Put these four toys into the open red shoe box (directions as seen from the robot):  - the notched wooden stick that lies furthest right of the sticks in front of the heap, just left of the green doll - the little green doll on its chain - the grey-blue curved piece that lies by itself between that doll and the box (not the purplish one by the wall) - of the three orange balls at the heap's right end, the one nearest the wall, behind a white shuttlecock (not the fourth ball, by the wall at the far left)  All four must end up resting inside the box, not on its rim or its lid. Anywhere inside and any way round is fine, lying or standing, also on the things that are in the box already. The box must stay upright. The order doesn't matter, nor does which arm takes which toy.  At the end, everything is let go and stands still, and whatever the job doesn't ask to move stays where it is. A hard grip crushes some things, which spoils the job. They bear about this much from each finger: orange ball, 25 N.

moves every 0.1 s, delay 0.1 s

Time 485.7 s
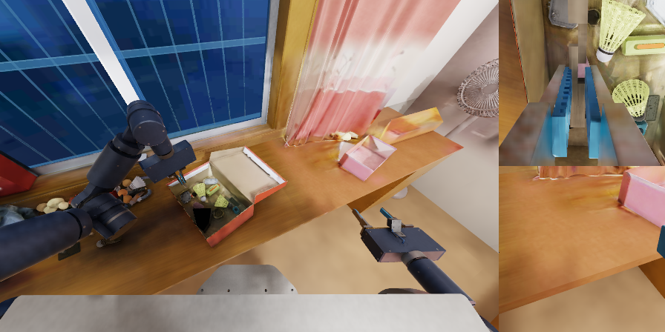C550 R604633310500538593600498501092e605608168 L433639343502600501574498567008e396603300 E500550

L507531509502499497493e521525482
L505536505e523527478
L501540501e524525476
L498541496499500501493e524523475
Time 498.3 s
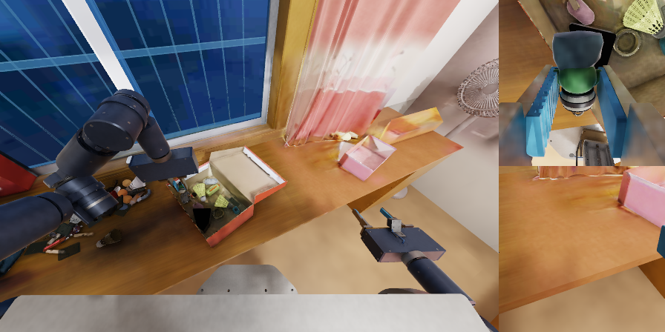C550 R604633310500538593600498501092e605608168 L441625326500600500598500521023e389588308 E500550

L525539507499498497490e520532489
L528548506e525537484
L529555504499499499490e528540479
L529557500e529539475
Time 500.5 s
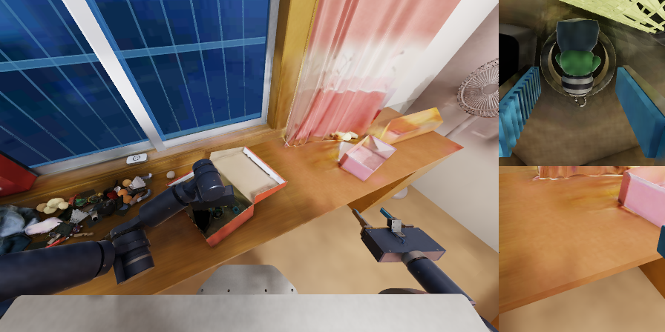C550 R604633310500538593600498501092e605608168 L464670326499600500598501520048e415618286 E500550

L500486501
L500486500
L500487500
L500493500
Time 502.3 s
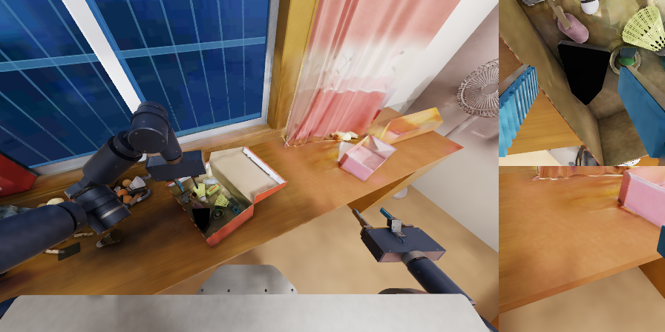C550 R604633310500538593600498501092e605608168 L440630333500600499598500521048e393593306 E500550

L499498500
hold
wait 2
L496503504500499499500e497502499
L486510516500496497500e487507495
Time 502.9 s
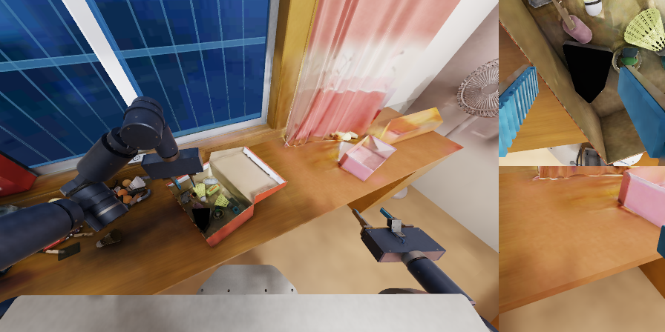C550 R604633310500538593600498501092e605608168 L439630334500600499598500521048e389593306 E500550

L471518530501492494500e475512491
L452526541503488493500e465516485
L429532549505485494500e459518479
L406535549507485497500e456517475
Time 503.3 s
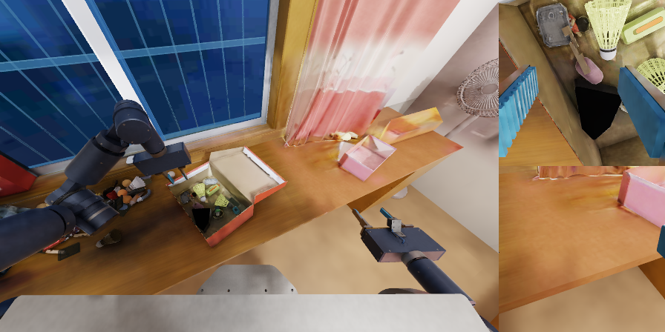C550 R604633310500538593600498501092e605608168 L414642354509599506592489538048e374599299 E500550

L387533543508485501500e455514471
L375529531509486506500e458510470
L374522517509488508500e461507469
L384514505507490510500e468504473
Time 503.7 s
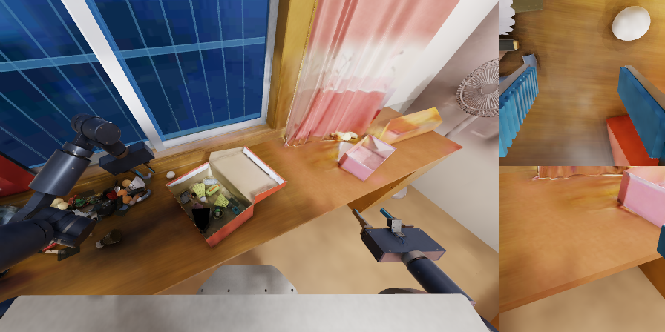C550 R604633310500538593600498501092e605608168 L368653366501598519585489551048e360603289 E500550

L408507498505493509500e477501479
L445503496503496506500e486500487
L480501497501498502500e495500495
L497501499
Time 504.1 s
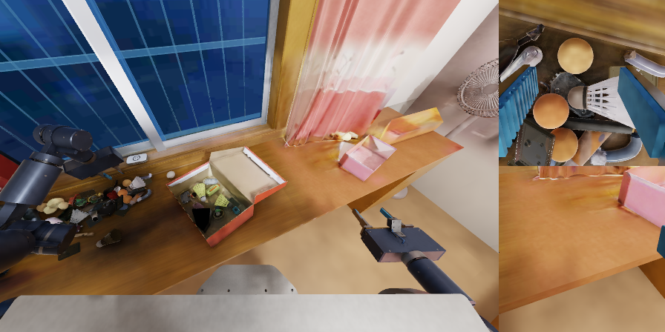C550 R604633310500538593600498501092e605608168 L341655365490597524582494557048e352604282 E500550

hold
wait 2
L499514502500501501500e504504500
L498540505499504501500e511513497
L499545503499505501500e512515496
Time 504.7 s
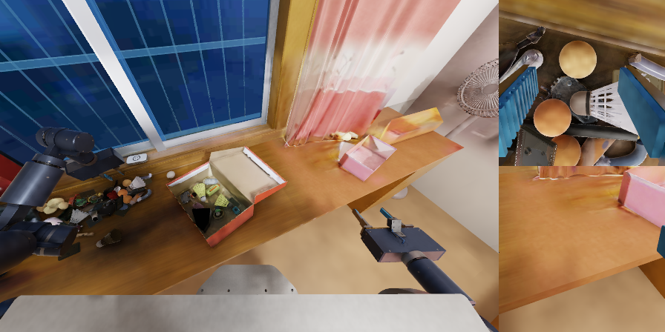C550 R604633310500538593600498501092e604608168 L341663366490597523584495555048e353606281 E500550

L501521501e506508497
L501505500
hold
hold
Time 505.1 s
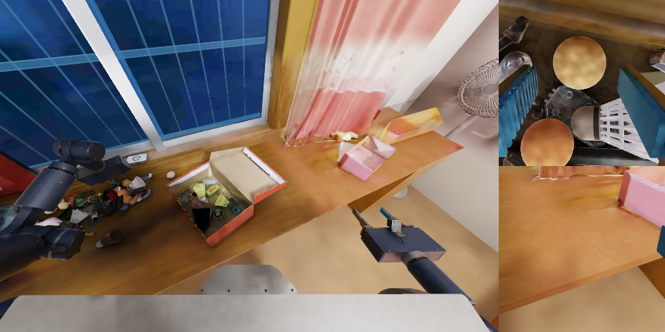C550 R604633310500538593600498501092e605608168 L341669366490597523585496553048e356608281 E500550

hold
L500504502
L499508504
L499510504
L499510503
L499510502
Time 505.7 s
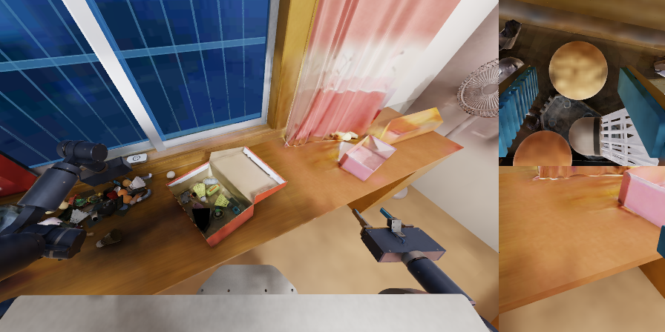C550 R604633310500538593600498501092e605608168 L341673367490597523585496553048e356608281 E500550

L499511503
L499508502
L500505501
L500502501500500500495
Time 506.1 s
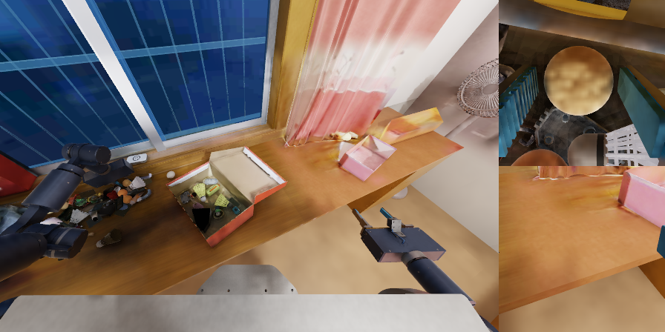C550 R604633310500538593600498501092e605608168 L340677368490597523585496553046e357609282 E500550

L500501501500500500495
L500500500500500500490
L500500500500500500490
L500500500500500500490
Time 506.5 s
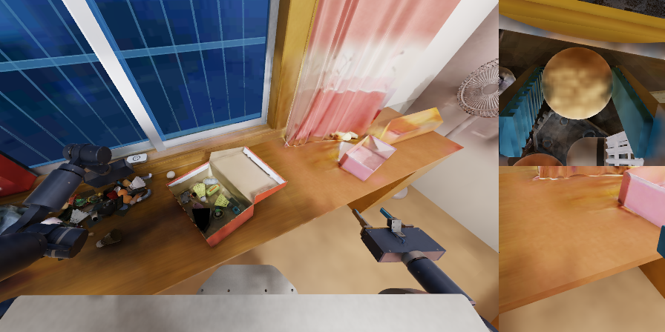C550 R604633310500538593600498501092e605608168 L340677368490597523585496553037e357609282 E500550

L500500500500500500490
L500500500500500500490
L500500500500500500495
L500500500500500500495
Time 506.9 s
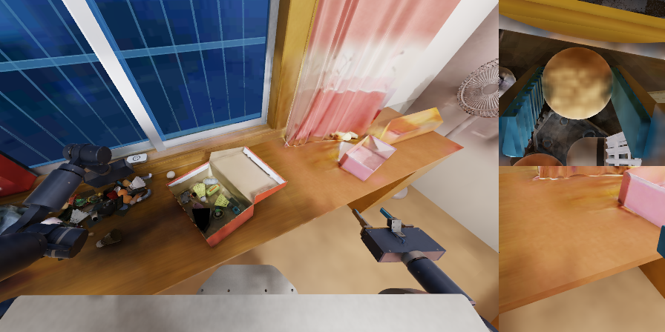C550 R604633310500538593600498501092e605608168 L340677368490597523585496553037e357609282 E500550

L501495499500500500495
L501490497500500500505
L501488497
L501488497
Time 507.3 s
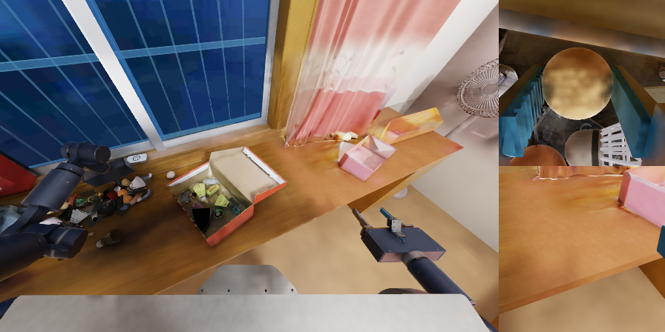C550 R604633310500538593600498501092e605608168 L341673368490597524585496553037e357608281 E500550

L501488497
L501488497
L501489497
L501489497
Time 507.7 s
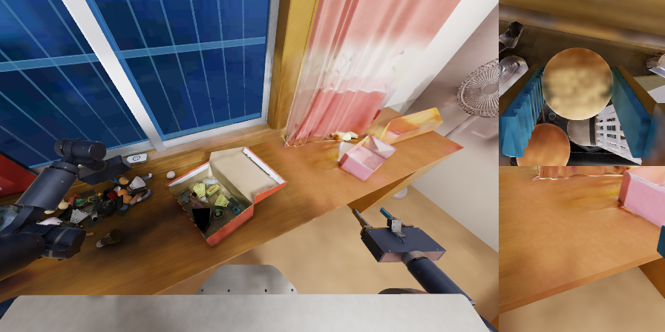C550 R604633310500538593600498501092e605608168 L341668366490597524585496553037e356608281 E500550

L501488497
L501488497
L501488497
L501488497
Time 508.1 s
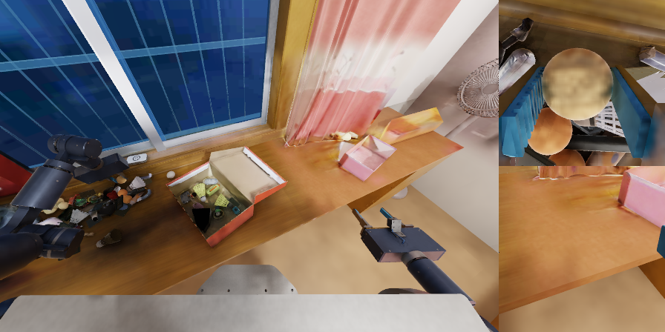C550 R604633310500538593600498501092e605608168 L342663365490597523585496553037e355607281 E500550

L501488497
L501488497
L501493499
hold
